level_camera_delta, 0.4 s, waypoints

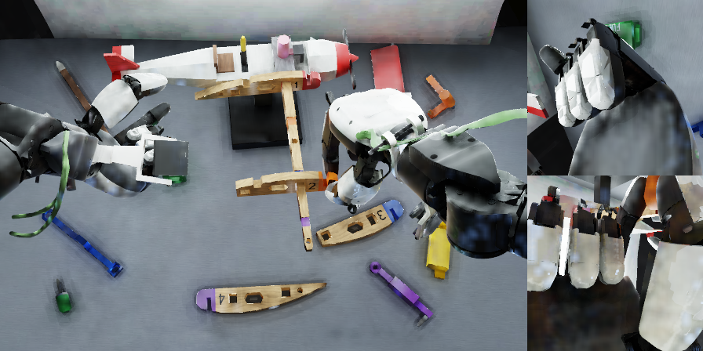R 83 640 303, -69 71 -13, 9 -9 -99, 10, tips 39 89 67, 40 55 72, 25 72 4, 40 72 -9, 54 69 -26. L -134 633 421, 15 7 99, -6 100 -6, 39, tips 29 -101 70, 31 -39 71, 17 -69 6, 31 -69 -8, 46 -70 -20. Camera 745, 0 90 44, 100 0 0

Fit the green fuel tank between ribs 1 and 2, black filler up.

R498498504499501501490t500500500i500500500 L501500501499500500506t500501500i500499500
